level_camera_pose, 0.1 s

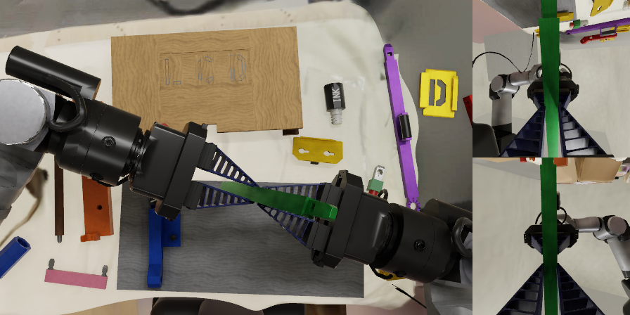R 52 529 0, -95 -5 32, -32 0 -95, 19. L 30 547 8, 90 31 -30, 31 0 95, 19. Camera 749, 3 100 10, 100 -3 0
R513632250405495532468500405019 L508637252590531470531500595019

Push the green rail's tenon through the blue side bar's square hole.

R513632250405495532468500405000 L507637252590531470531500595032
